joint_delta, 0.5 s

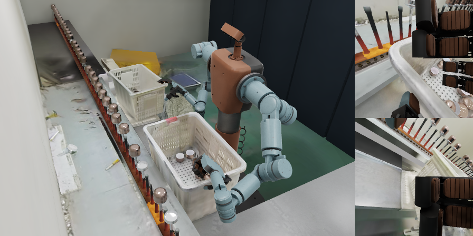R joints 88 -94 33 70 -96 -132 -39, 269 -422 272, 77 0 -64, 2 100 2, 145, tips -79 -43 124, -126 -204 91, -101 -217 86, -14 -82 62, 5 -92 53. L joints -124 -41 -79 49 -116 -127 -33, 362 419 285, 60 -4 -80, -3 -100 2, 62, tips -75 71 110, -84 143 115, -60 154 113, -12 82 61, 8 92 53. Camera 784 1241 1264, -28 -78 -56, -94 34 0

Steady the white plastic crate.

L489505528485489503510503i500500500m500500500
